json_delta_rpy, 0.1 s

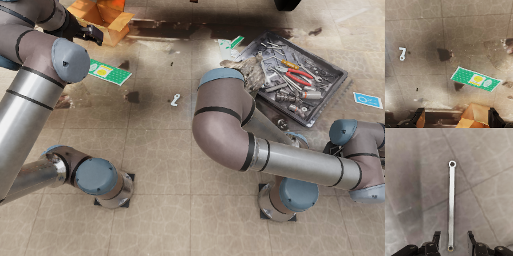R 118 -524 124, 0 0 -100, -91 41 0, 40. L 379 388 418, 47 0 -88, -1 100 0, 88. Camera -172 10 935, 46 2 -89, 7 -100 1

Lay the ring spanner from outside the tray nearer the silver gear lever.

{"right": {"position": {"x": -1.8, "y": -4.1, "z": -9.8}}}
